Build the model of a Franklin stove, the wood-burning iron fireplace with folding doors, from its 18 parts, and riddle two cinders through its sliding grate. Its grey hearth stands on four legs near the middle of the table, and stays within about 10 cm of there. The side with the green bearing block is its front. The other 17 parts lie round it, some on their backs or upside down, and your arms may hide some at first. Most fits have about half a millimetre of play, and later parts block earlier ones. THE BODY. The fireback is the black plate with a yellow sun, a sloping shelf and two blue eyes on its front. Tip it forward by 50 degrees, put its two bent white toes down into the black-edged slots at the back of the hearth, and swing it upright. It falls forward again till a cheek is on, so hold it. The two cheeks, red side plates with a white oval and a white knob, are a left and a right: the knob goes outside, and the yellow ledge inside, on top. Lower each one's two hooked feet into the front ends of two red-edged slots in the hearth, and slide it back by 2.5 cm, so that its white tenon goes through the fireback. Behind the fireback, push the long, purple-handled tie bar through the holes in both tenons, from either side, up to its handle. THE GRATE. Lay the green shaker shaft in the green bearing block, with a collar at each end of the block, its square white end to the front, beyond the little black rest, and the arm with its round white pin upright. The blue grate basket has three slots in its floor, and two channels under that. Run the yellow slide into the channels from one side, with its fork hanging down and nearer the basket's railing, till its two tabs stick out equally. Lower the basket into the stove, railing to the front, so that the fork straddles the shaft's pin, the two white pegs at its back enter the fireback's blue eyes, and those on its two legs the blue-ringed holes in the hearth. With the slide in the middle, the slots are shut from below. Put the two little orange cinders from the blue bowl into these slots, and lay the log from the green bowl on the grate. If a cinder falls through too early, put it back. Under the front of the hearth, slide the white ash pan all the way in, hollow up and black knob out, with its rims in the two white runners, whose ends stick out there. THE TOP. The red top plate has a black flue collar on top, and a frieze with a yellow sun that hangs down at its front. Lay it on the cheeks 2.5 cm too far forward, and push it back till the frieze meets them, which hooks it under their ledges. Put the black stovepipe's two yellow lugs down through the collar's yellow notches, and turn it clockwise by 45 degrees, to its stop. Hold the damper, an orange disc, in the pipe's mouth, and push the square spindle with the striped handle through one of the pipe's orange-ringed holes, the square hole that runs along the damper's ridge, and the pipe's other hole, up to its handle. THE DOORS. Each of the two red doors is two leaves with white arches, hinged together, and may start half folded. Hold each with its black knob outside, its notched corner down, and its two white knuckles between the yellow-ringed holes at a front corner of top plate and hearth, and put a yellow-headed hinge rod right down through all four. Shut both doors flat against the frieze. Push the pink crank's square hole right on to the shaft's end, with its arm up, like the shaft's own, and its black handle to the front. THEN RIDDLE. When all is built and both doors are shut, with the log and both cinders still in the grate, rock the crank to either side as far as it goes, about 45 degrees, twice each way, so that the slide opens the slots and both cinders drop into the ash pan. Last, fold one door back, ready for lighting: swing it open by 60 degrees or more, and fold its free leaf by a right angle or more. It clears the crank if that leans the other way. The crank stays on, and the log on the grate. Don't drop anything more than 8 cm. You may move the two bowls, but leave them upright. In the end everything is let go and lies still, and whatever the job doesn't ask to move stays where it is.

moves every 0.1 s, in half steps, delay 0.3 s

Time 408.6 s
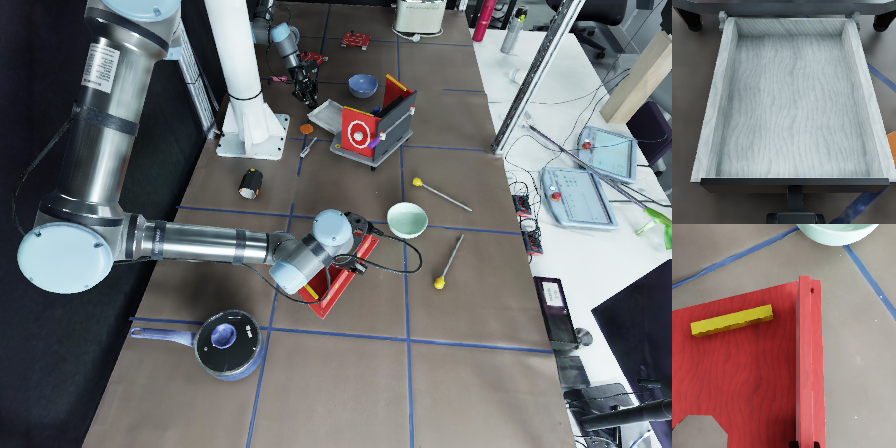C555 R508728373515597522583500445009 L476748579540585465434500425027

L505500494
L505500494
L505502494
L505502494
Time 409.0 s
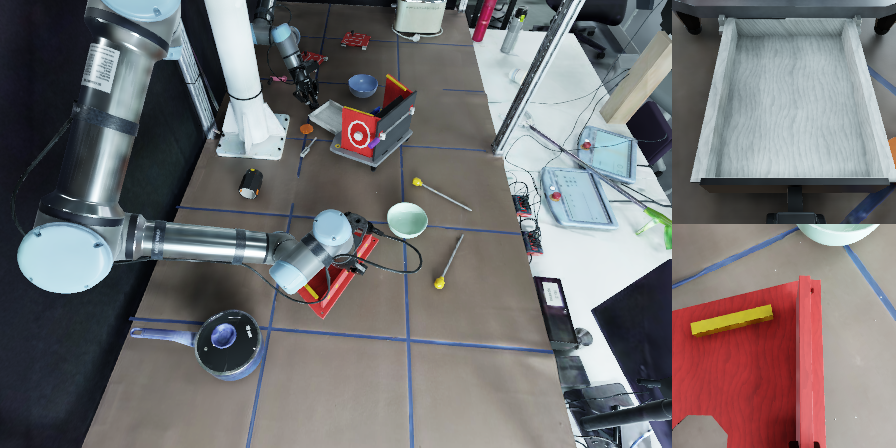C555 R508728373515597522583500445009 L477748578540585465434500425027

L505502494
L505500494
L505500494
L505500494
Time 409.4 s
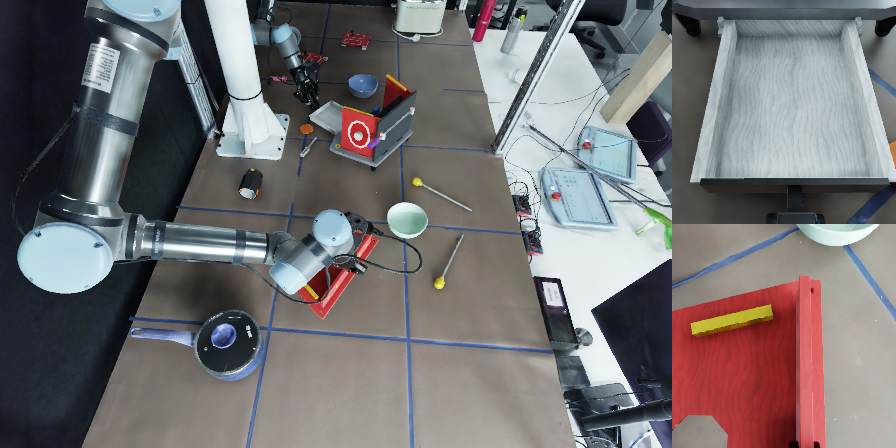C555 R508728373515597522583500445009 L477748578540585465434500425027

L507500493
L508500495
L508500495
L506502496
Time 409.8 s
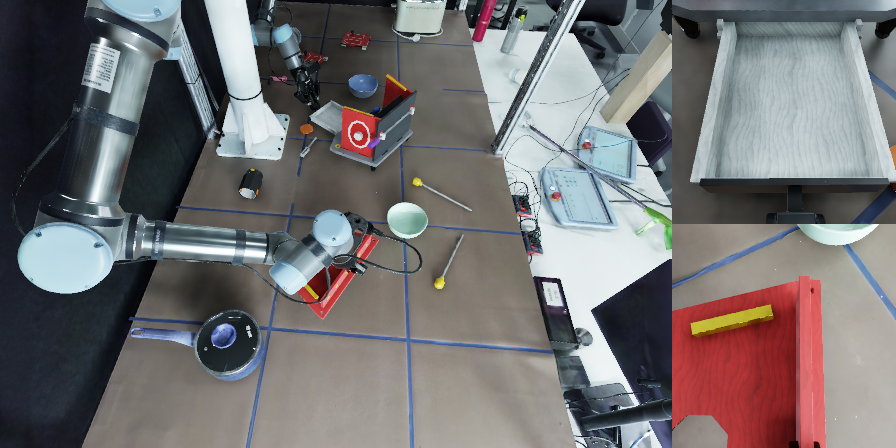C555 R508728373515597522583500445009 L478748577540585465434500425027

L504502498
hold
hold
hold
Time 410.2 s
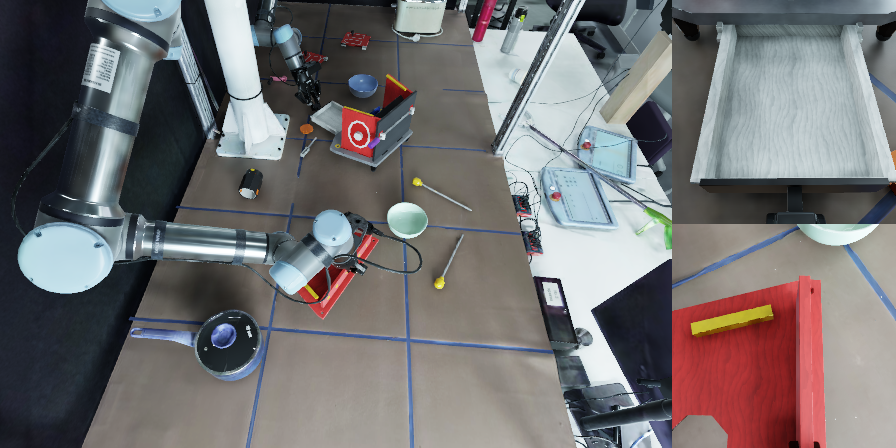C555 R508728373515597522583500445009 L479748576540585465434500425027

L504500496
L507500493
L511500489
L515500487
L517500485
L519500482
L519500482
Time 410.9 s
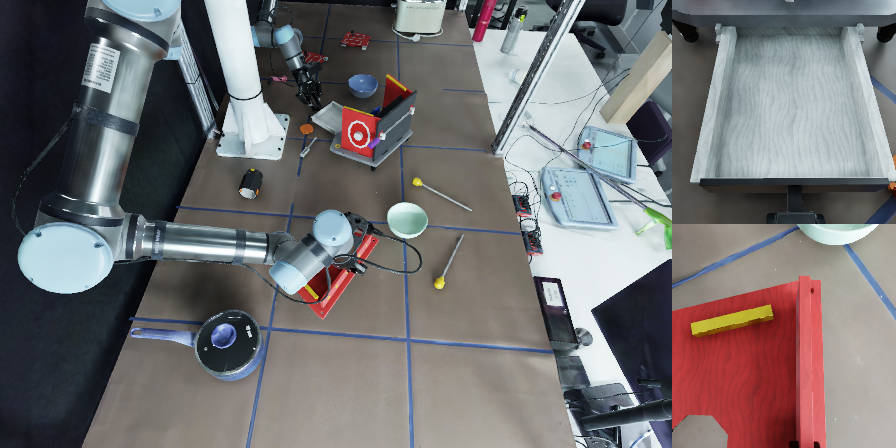C555 R508728373515597522583500445009 L480748576540585465434500425027

L521500482
L521500482
L521500484
L519500484
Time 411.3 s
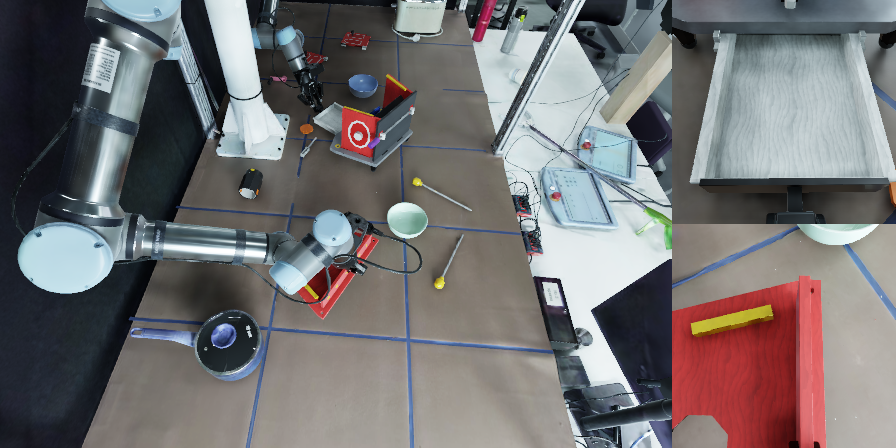C555 R508728373515597522583500445009 L482748574540585465434500425027

L519500484
L519500484
L517500485
L513500489498500498514
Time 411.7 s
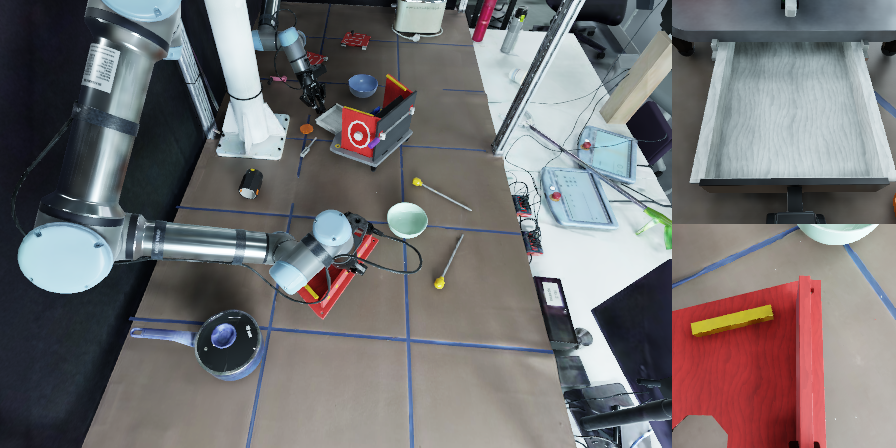C555 R508728373515597522583500445009 L484748572540585465434500425027

L507500493
L504500496
L502498498
hold
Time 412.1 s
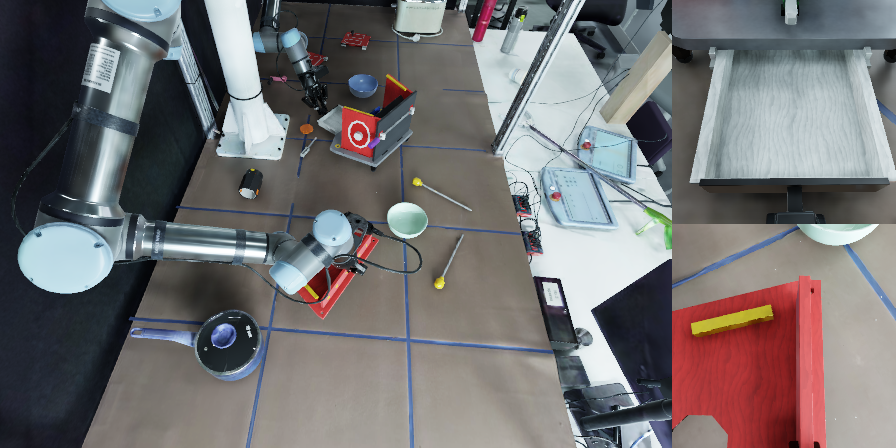C555 R508728373515597522583500445009 L486748570540585465434500425027

L500498500500500500490
L500500500500500500490
L500500500500500500490
hold
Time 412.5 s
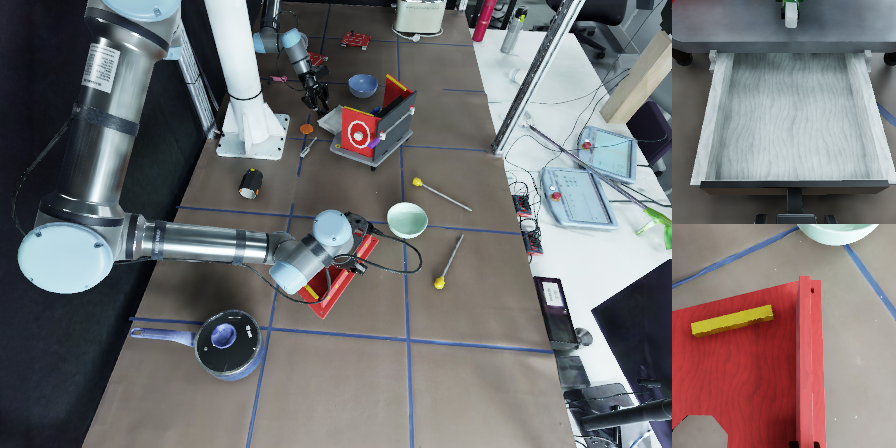C555 R508728373515597522583500445009 L487748570540584465434500425041

hold
hold
hold
hold
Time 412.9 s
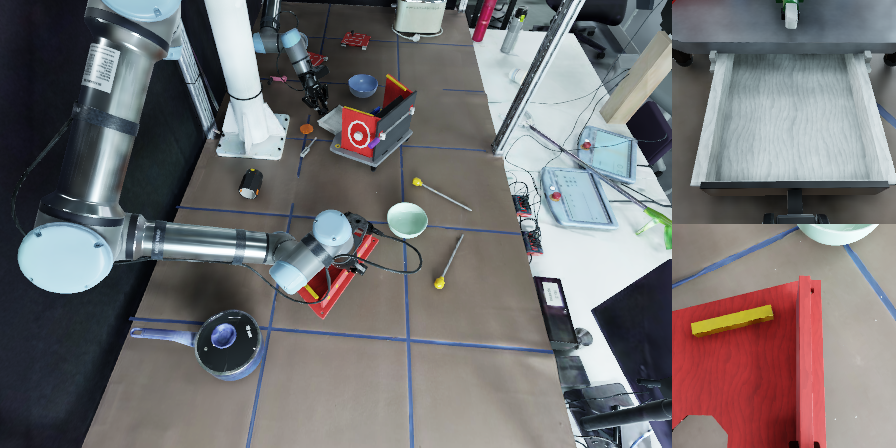C555 R508728373515597522583500445009 L487748570540584465434500425031

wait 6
L504500498
L507500493
L511500491
L513500489
L515500489
L515500489
L517502487
L517502487
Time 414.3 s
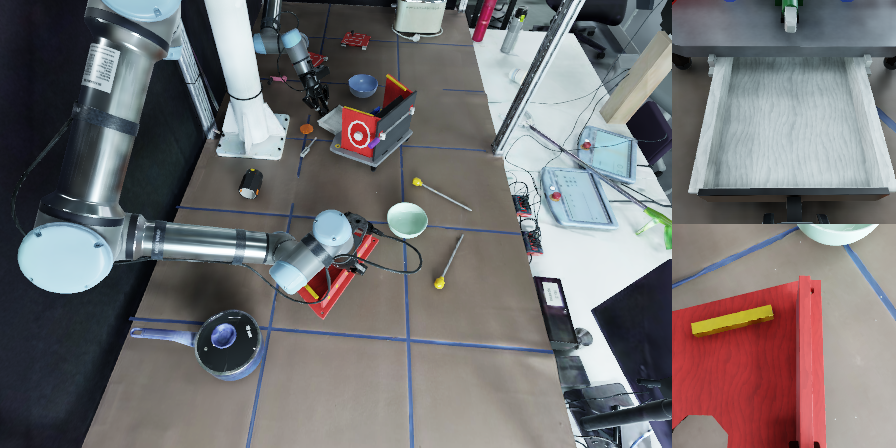C555 R508728373515597522583500445009 L488748568540584464434500425031

L521502484
L523502482
L526500480
L528500478
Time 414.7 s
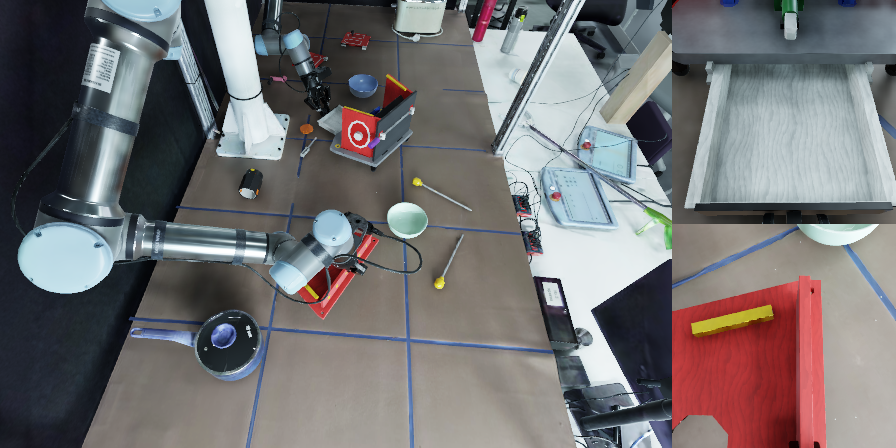C555 R508728373515597522583500445009 L489748567540584464434500425031

L528500478
L530500477
L530500477
L530500477
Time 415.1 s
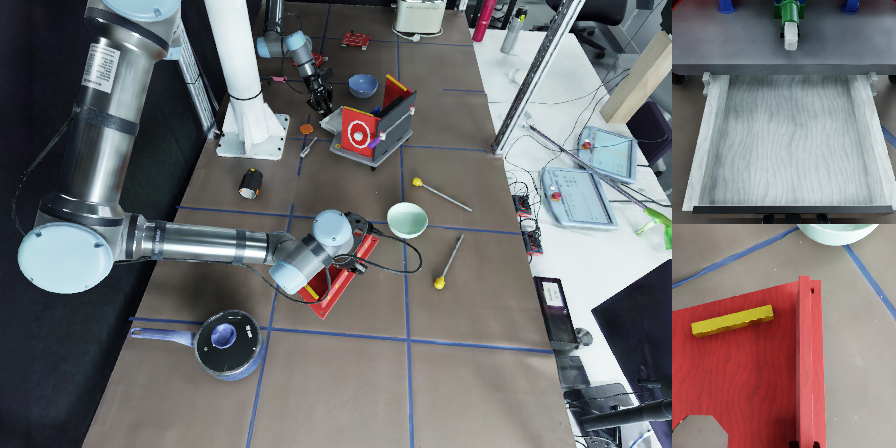C555 R508728373515597522583500445009 L492748564540584464434500425031

L530500477
L530502475
L530502475
L530502475
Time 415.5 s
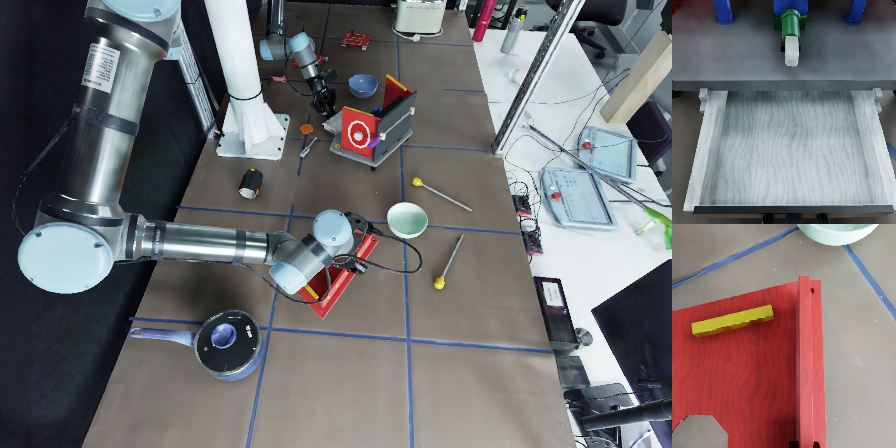C555 R508728373515597522583500445009 L496748562540584464434500425031

L530500477
L530500477
L530500477
L530500477
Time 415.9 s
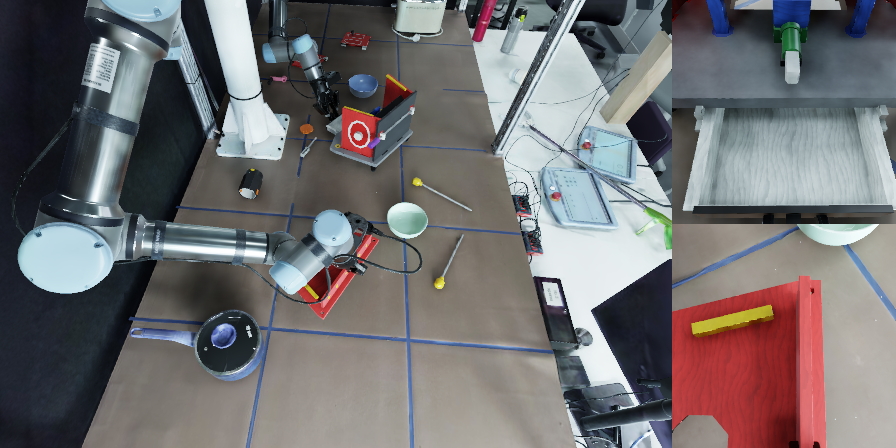C555 R508728373515597522583500445009 L499748559540584464434500425031

L530500475
L530500475
L528500476
L528502478
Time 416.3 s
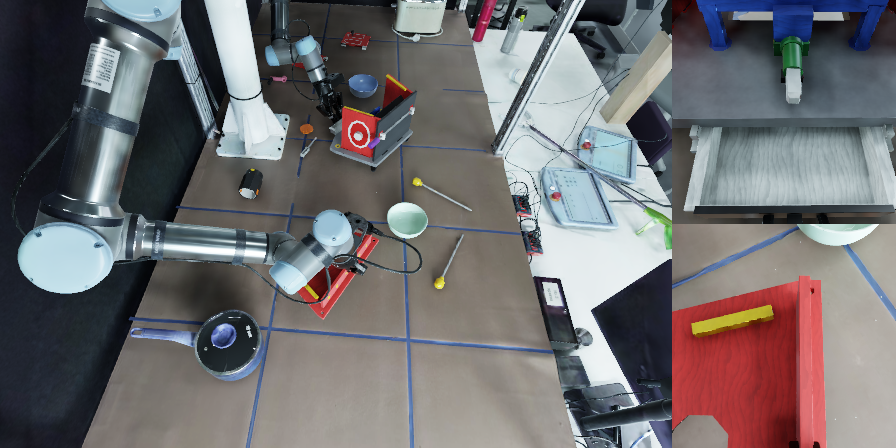C555 R508728373515597522583500445009 L502748556540584464434500425031

L523502482
L521502484
L521500484
L521500486
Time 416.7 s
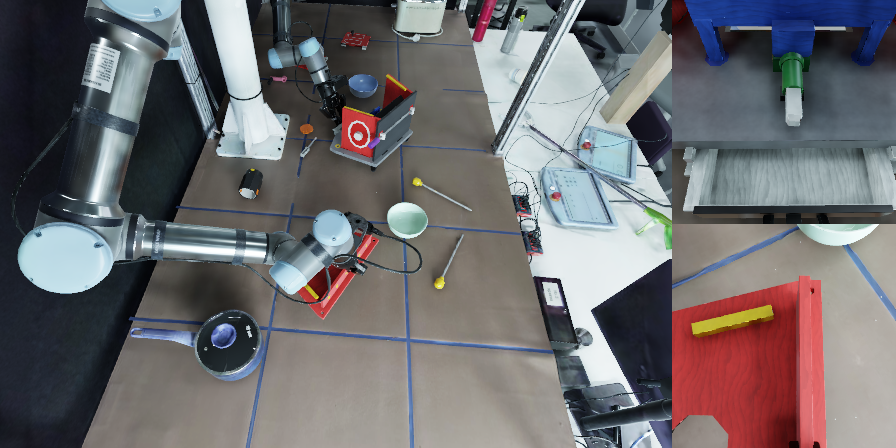C555 R508728373515597522583500445009 L506748553540584464434500425031

L519500486
L519500486
L517500489
L513500491
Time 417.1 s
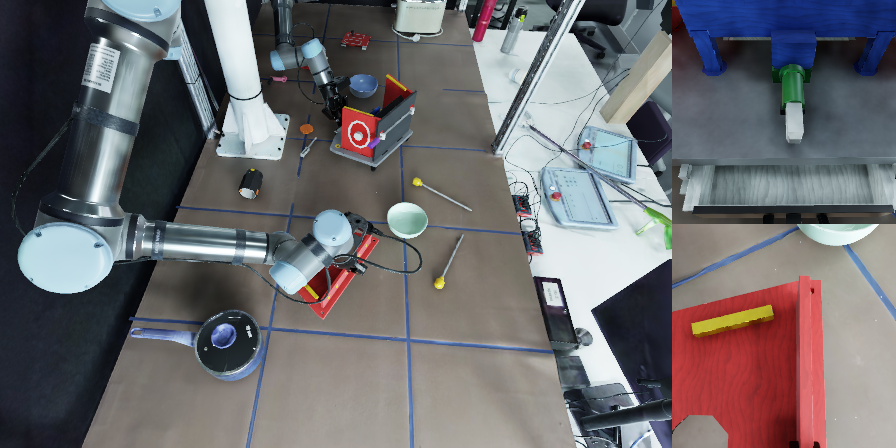C555 R508728373515597522583500445009 L508748551540584464434500425031

L511500491
L511500493
L510500495
L510500495
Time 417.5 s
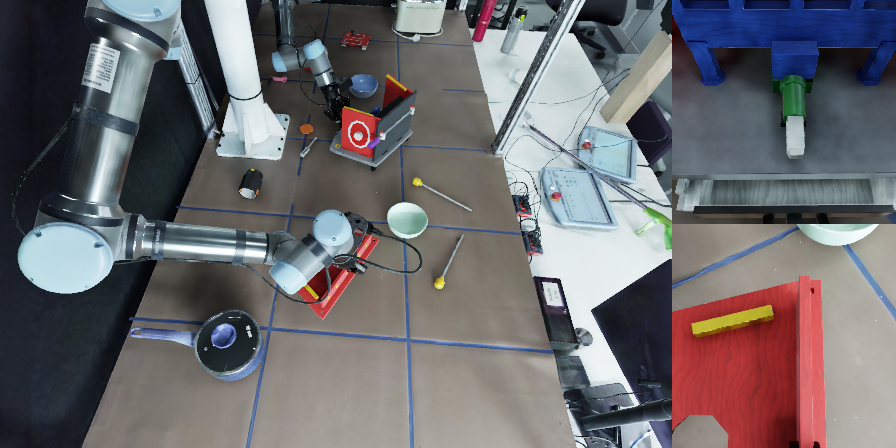C555 R508728373515597522583500445009 L510748549540584464434500425031

L510500495
L508500495
L508500495
L508500495
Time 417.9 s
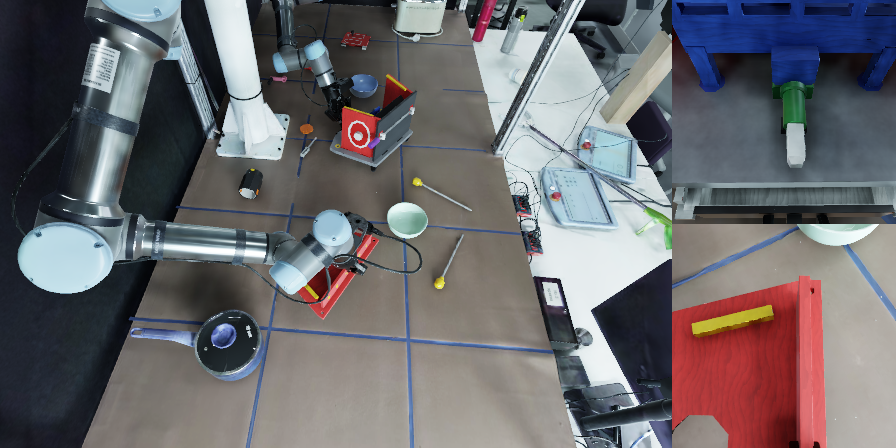C555 R508728373515597522583500445009 L511748549540584464434500425031

L508502495
L508502495
L508502495
L508500495
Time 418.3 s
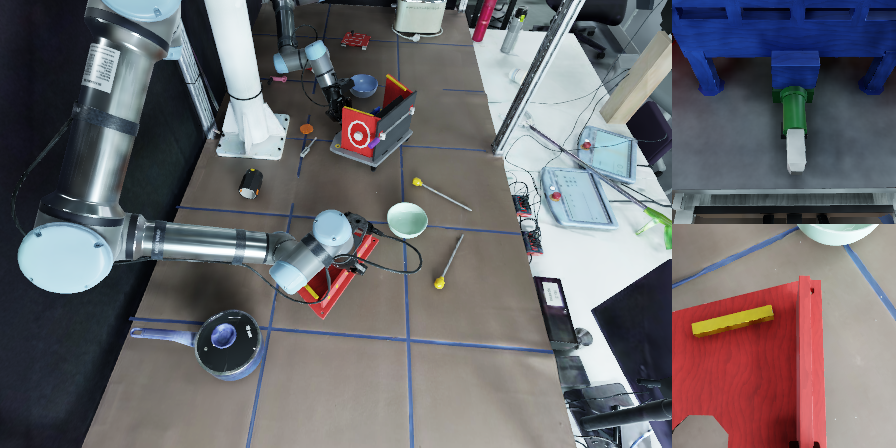C555 R508728373515597522583500445009 L511748548540584464434500425031

L508500495
L508500495
L508500495
L508500495
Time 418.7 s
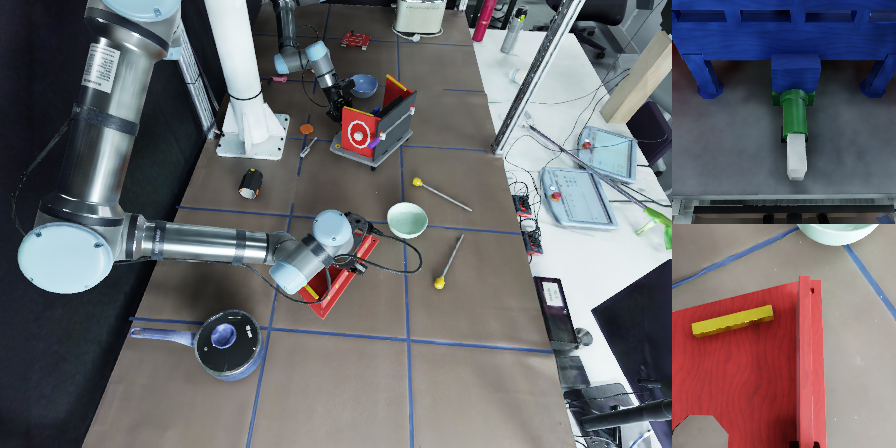C555 R508728373515597522583500445009 L512748547540584465434500425031

L508500495
L508500495
L506500496
L506500498
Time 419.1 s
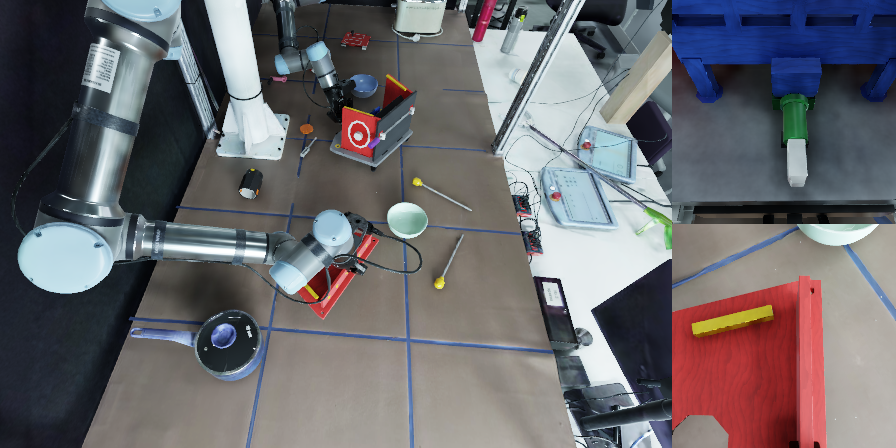C555 R508728373515597522583500445009 L513748547540584465434500425031

L504498498
hold
hold
hold
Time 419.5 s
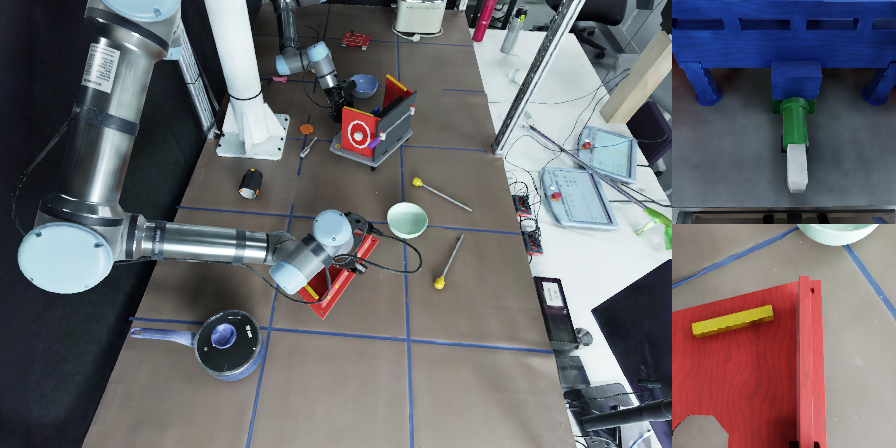C555 R508728373515597522583500445009 L513748546540585465434500425031

R500494506 L495496506
R501486514502500498491 L489494513
R502480524504500496491 L485484513
R503474532505498492491 L483474515
R503472538505498492491 L483466511
R503472542507498489491 L489460507
R504472544507500489491 L490456505
R504472544507500489491 L492454503
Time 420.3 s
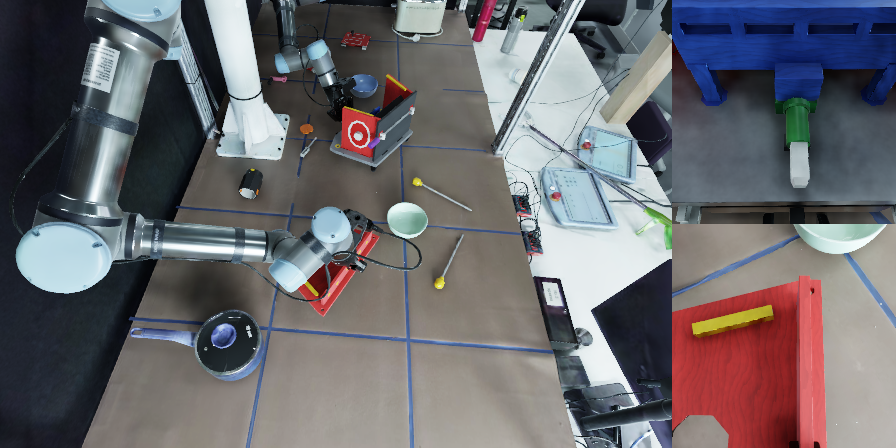C555 R509726375516596523583499445009 L513746548540584465434500425031

R504472546507500491491 L494452500
R504472544507500491491 L496452502
R504472544509500491491 L498452498498502498508
R504472544509500491491 L498452496498504498508
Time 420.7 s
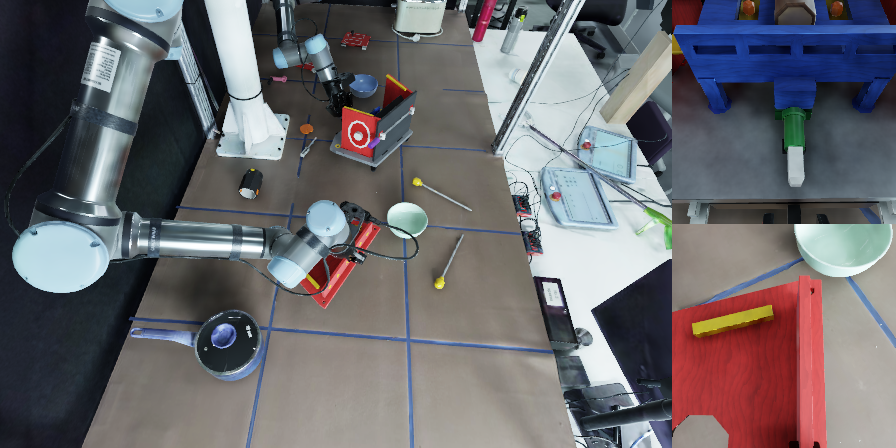C555 R509723380520595525583497445009 L512741548540584465434500425031

R504472546511502491491 L497452492496506496508
R504472546511502491491 L499452490496508496508
R502472546511502493491 L499454486494510495512
R502472546513502493491 L499454482494510495510
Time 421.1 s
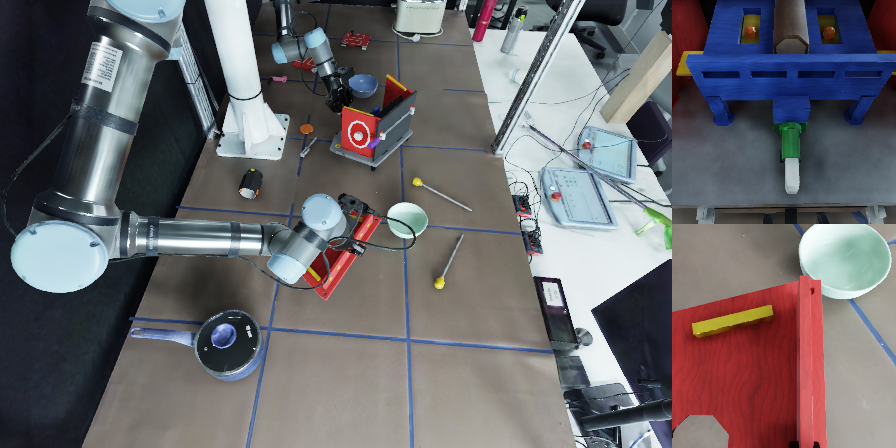C555 R509720385524593528583496444009 L512736548541584464434500425034

R502472544513502493491 L496456478492512495510
R504470544513504493491 L496456476492512495510
R504470544513504493491 L496456476492512495500
R504470544514504495491 L496456474492512495500
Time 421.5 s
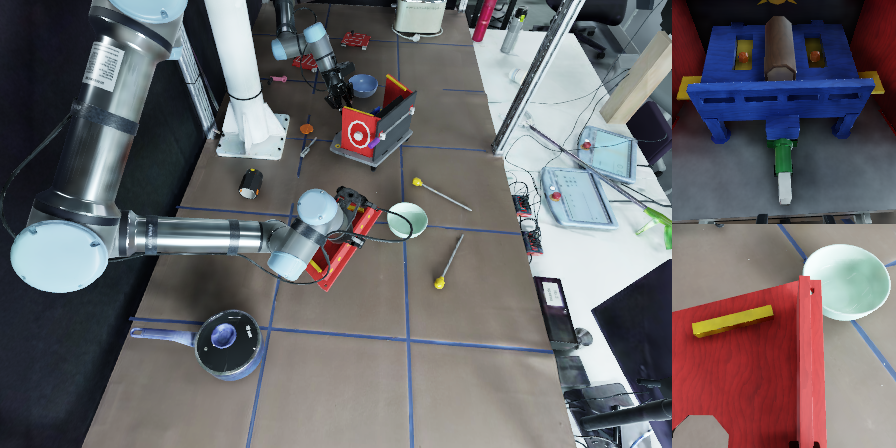C555 R510717390527591533582496443009 L512730546541582461431500428043

R504470546514504495491 L496456472492512495508
R504470546516502497491 L496458470491512493508
R504470546516502497491 L495458468491514493508
R504470546518502497491 L495458466491514493508
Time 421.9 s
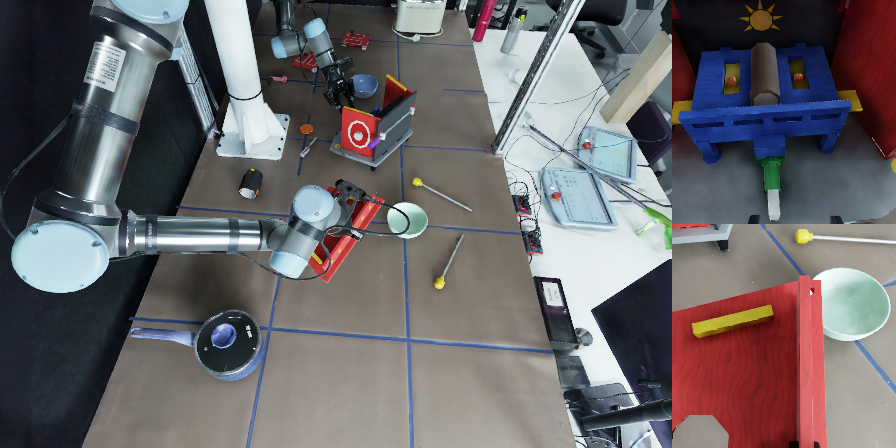C555 R510713395530588537581497442009 L511725543541580456427499431049

R504470548518502497491 L495458466491514493500
R504470546518502497491 L495460466492514495500
R504472546518502499491 L495460466490514495508
R504472546518500499491 L495460466489516493508
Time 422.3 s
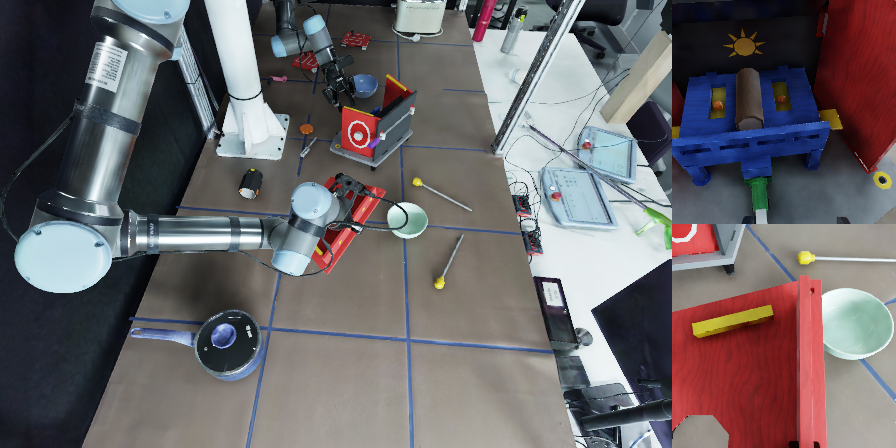C555 R511710400532585542580500441009 L511721540540578452424499435057

R504472544518500501491 L495460464489516493508
R504472544518500501491 L495460464489518493508
R506472544518500501491 L493462464489518493500
R506472544518500501491 L493464466489518493500
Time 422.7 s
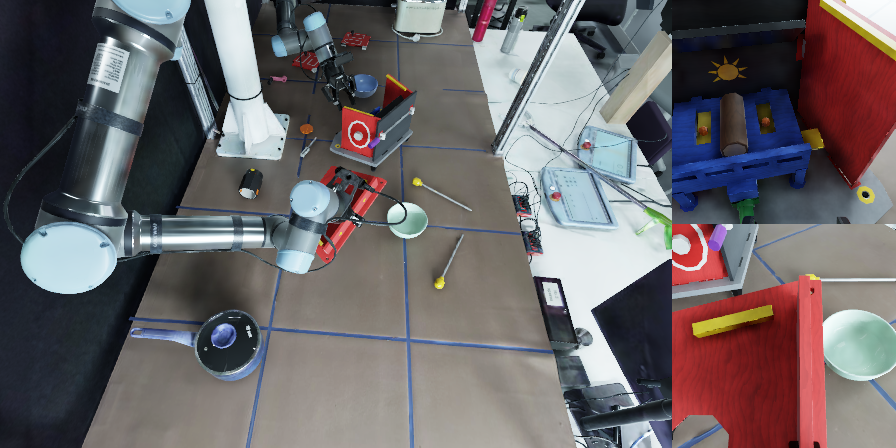C555 R511706406533581548580503440009 L511716536539575446420499440060

R506472544518500501491 L493464466489518493506
R506472544518498501491 L493462466487518493506
R506472544518498501491 L493462466487518493506
R506472544520496500491 L493462466487518493506
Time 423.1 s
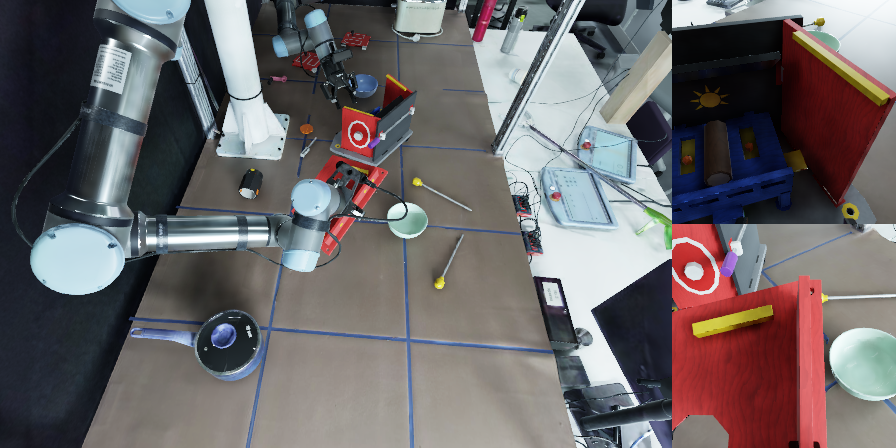C555 R512703411533578554580508440009 L510711531537571440416499446065

R506472544520496500491 L493462466487518491507
R506472544520496502491 L493462468485518491506
R506472544518494503491 L493462468485516491506
R506472544518494503491 L493462468485516491506
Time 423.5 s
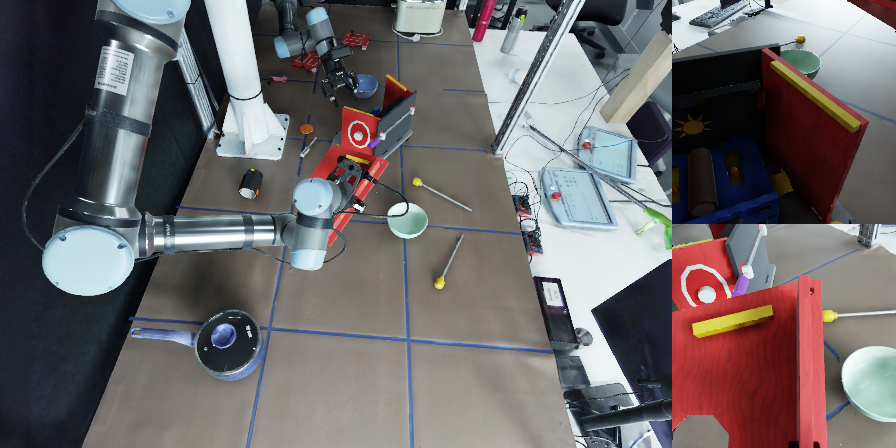C555 R512700416532573560580513442009 L510707527535567434412499453071

R506472544518494503491 L493462468485516489507
R506472544518494501491 L493460468483514489506
R506474544518494501491 L491460469483514489506
R503474542518492501491 L492460471483514489506
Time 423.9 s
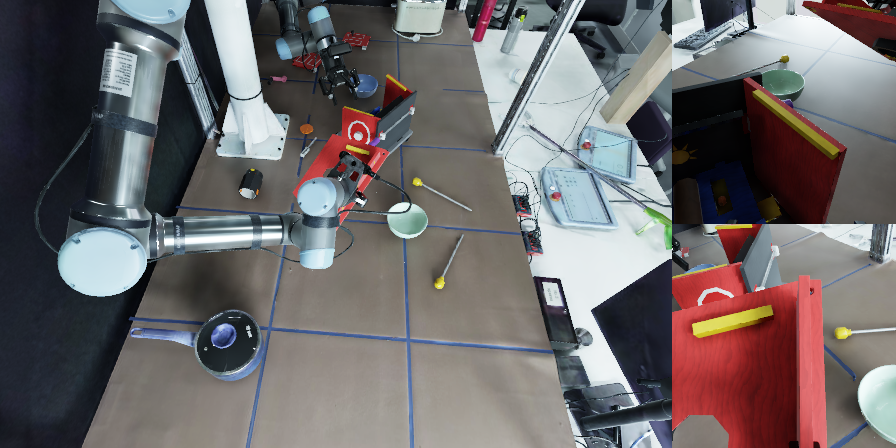C555 R513696421530568566581518445009 L509702524532561428409500459076

R504474544518492501491 L492460471483512489507
R504474544518492501491 L494460470483512487506
R504474546518492501491 L494460470481510488506
R504474546518490501491 L494460470481510488506
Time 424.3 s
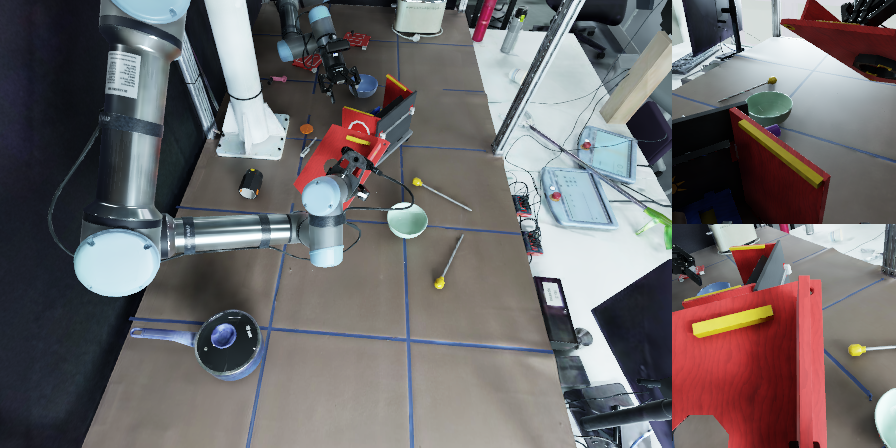C555 R513693426528563572583522448009 L508697520531555422407501464082

R504474546518490501491 L494460470481510486500
R502474546518490501491 L494460470481510486500
R502474546518492499491 L492460471481510486500
R502476544518492499491 L492460471483510485500
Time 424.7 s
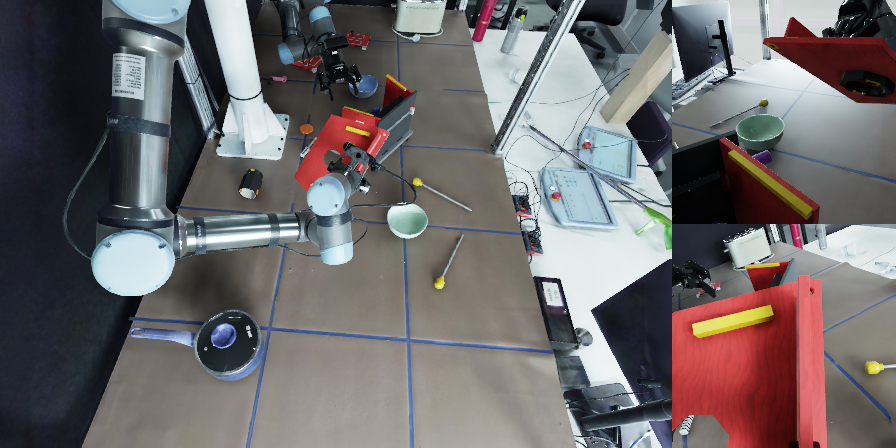C555 R514690431525558578584526453009 L508693516530547417405504468088

R502476544518492499491 L492460471483510483500
R504476544520492496491 L492460471483512483500
R504474546520494496491 L489460469483512483500
R504474546520494496491 L489460469483512483500
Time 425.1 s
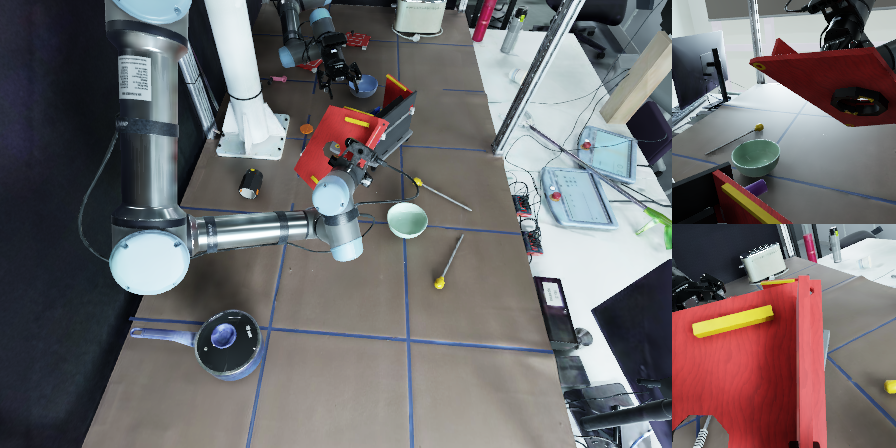C555 R514687437523552583586529458009 L508688513529539412404508472088

R504474546518496495491 L491460469483516483500
R504474546518496495491 L493460468482518481500
R504474546517496493491 L494460470482520481500
R504474544517498493491 L494460470482520481500
